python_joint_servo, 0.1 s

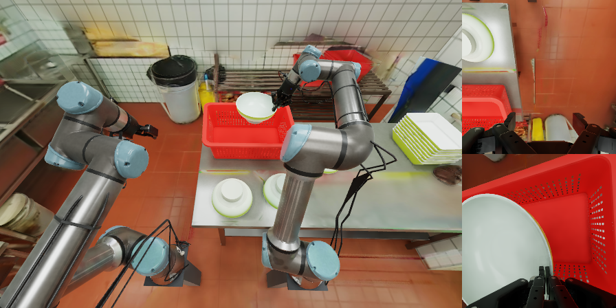R joints 79 -59 53 -76 -69 -188, 705 -206 320, -6 37 -93, -9 -93 -36, 4. L joints 73 -126 111 -102 -82 -15, 374 365 430, 47 1 -88, -1 100 1, 88. Camera -112 10 932, 63 2 -78, 2 -100 -1
right.servo_j([1.375, -1.032, 0.929, -1.329, -1.209, -3.283])
right.gripper.move(0.004)
left.servo_j([1.278, -2.193, 1.935, -1.785, -1.426, -0.257])
left.gripper.move(0.088)

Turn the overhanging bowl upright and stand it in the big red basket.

right.servo_j([1.435, -1.007, 0.884, -1.392, -1.246, -3.322])
right.gripper.move(0.000)
